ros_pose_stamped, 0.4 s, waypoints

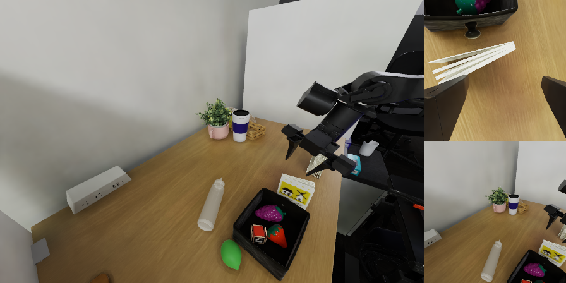R 502 117 344, 32 21 -93, 93 -28 25, 66. Camera 491 538 652, 54 -66 -53, -79 -61 -4
pose: {position: {x: 0.5024, y: 0.1171, z: 0.3439}, orientation: {x: 0.776, y: 0.600, z: 0.192, w: 0.015}}
gripper: {position: 0.0663}

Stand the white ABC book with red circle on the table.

pose: {position: {x: 0.4606, y: -0.0415, z: 0.3339}, orientation: {x: 0.778, y: 0.604, z: 0.161, w: -0.065}}
gripper: {position: 0.0666}
